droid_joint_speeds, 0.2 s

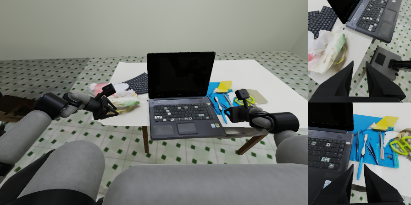R joints 27 35 30 -142 29 63 -18, 472 -319 64, 73 14 -67, 18 -98 -1, 26. L joints 29 69 38 -140 31 38 -61, 435 235 113, 30 -60 -74, -90 -44 0, 32. Torso joints 600. Base. Camera 64 59 551, 70 0 -72, 0 -100 0

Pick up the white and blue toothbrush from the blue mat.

[0.00, -0.06, -0.07, 0.03, -0.02, 0.00, 0.20, 0.71, 0.00, 0.00, 0.00, 0.00, 0.00, 0.00, 0.00, 0.65, 0.000, 0.000, 0.000, 0.00]
